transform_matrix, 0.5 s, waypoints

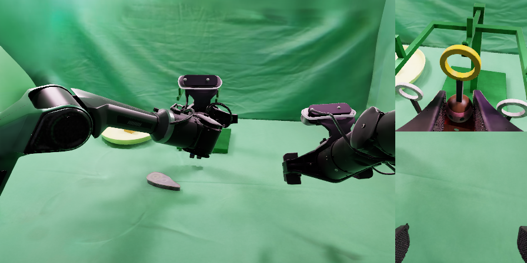R 312 -229 128, 67 19 -72, 27 -96 0, 99. L 491 21 145, 92 22 -32, 22 -98 -4, 25. Camera -273 -99 511, 87 14 -47, 16 -99 0
right matrix: 0.693 0.274 0.666 0.312 0.198 -0.962 0.190 -0.229 0.693 0.000 -0.721 0.128; gripper: 0.099
left matrix: 0.325 0.216 0.921 0.491 0.034 -0.976 0.217 0.021 0.945 -0.040 -0.324 0.145; gripper: 0.025

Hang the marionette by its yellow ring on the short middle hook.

right matrix: 0.693 0.274 0.667 0.312 0.197 -0.962 0.191 -0.229 0.694 -0.001 -0.720 0.128; gripper: 0.100
left matrix: 0.326 0.190 0.926 0.497 0.033 -0.981 0.189 0.021 0.945 -0.031 -0.326 0.146; gripper: 0.014
